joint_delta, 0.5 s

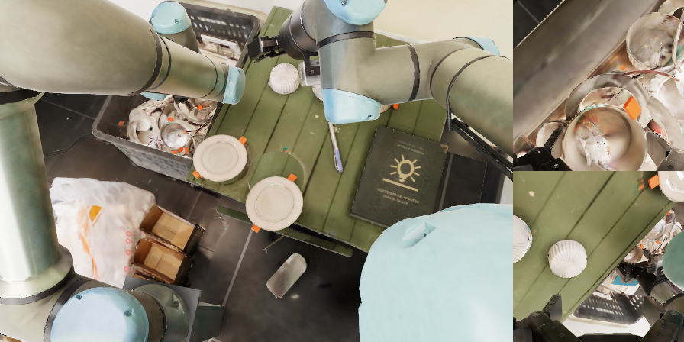R joints 105 -73 112 -157 -72 -3, 554 103 159, 33 42 -84, -45 86 25, 87. L joints 83 -48 108 -150 -90 -41, 589 331 -109, -1 0 -100, -57 82 0, 87. Camera 77 3 765, 34 15 -93, 18 -98 -9

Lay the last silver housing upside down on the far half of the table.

R500490500504502505501 L499500499500500499459
